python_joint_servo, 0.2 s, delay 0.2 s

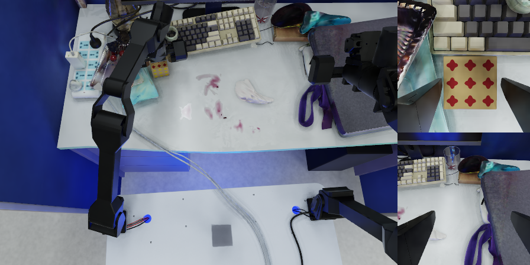R joints 0 68 73 -44 -1 1, 345 -305 277, 76 2 -65, 1 -100 -2, 86. L joints -19 138 126 -62 -9 -26, 513 163 65, 31 7 -95, 15 -99 -2, 65. Camera -6 58 835, 31 -2 -95, -6 -100 0
right.servo_j([0.002, 1.193, 1.267, -0.776, -0.012, 0.011])
right.gripper.move(0.086)
left.servo_j([-0.330, 2.408, 2.206, -1.089, -0.164, -0.456])
left.gripper.move(0.065)

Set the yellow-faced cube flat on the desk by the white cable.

left.servo_j([-0.327, 2.419, 2.190, -1.061, -0.160, -0.448])
